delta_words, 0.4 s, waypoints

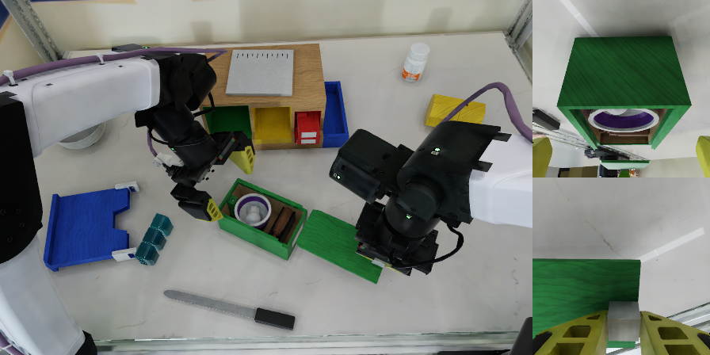R 144 534 196, -2 100 1, 88 3 -47, 18. L -82 532 318, 45 86 -24, 47 0 88, 92. Camera 619, -4 84 54, 100 5 0

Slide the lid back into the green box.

R left 5 down 2 away 2 tipnear 1 tipright 1 close 18 L right 0 open 1
